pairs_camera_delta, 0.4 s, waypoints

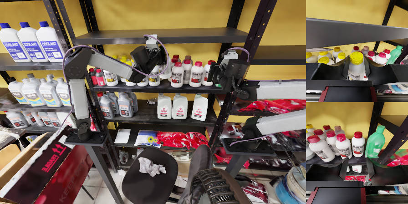R 342 -152 713, 13 -61 78, 99 5 -12, 62. L 59 -275 755, 46 -75 48, 85 22 -47, 47. Camera 443, -3 -81 -59

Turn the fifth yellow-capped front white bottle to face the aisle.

R: position x=+1 y=+1 z=+0 rotation rx=-0.2 ry=+0.3 rz=-0.1 grip=+1 | L: position x=+5 y=+11 z=+15 rotation rx=-4.2 ry=-16.2 rz=-11.3 grip=-20
